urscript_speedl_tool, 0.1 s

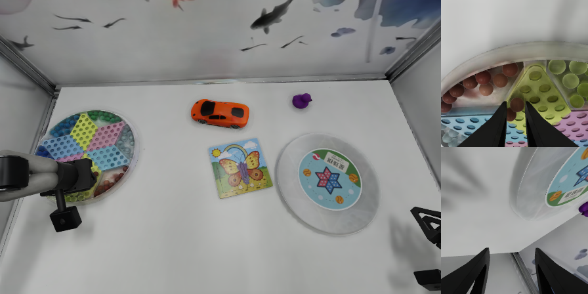R 455 466 33, -8 72 69, -80 -46 38, 44. L -329 517 125, -3 99 17, -98 1 -21, 17. Camera 551, 1 92 39, 100 -1 0

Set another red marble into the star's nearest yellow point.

speedl(in_tool([0.000, 0.000, 0.000, 0.00, 0.00, 0.00]), a=5) # right
rq_move(127) # right
speedl(in_tool([-0.002, -0.040, -0.026, -0.05, 0.15, -0.48]), a=5) # left
rq_move(205) # left
